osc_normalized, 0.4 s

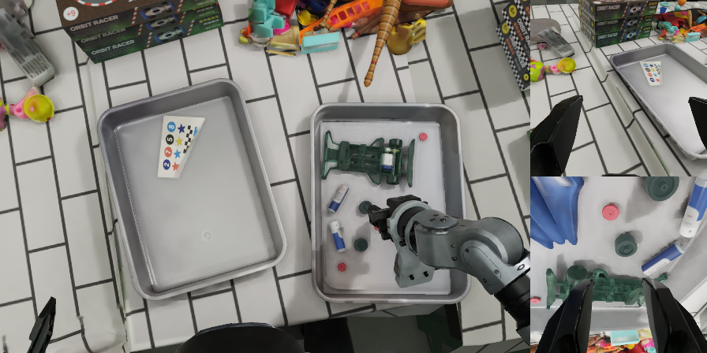R 226 -201 65, 33 11 -94, -8 99 9, 34. L 151 287 176, 91 -34 -25, -34 -94 7, 82. Camera 159 -17 779, 18 -2 -98, -10 -100 0

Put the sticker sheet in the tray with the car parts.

[0.121, -0.250, 0.036, 0.099, -0.045, -0.082, 0.18, 0.000, 0.000, 0.000, 0.000, 0.000, 0.000, -1.00]
